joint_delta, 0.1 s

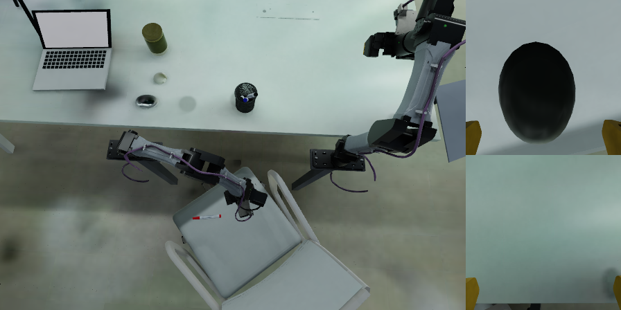R joints -14 78 98 -84 -7 -12, 277 -449 314, 46 1 -89, 0 -100 -1, 93. L joints -107 168 110 -33 0 55, -131 -28 -237, 1 4 -100, -30 95 3, 85. Camera -273 -3 1028, 26 1 -97, 5 -100 0

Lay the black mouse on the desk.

L500519512523501504499
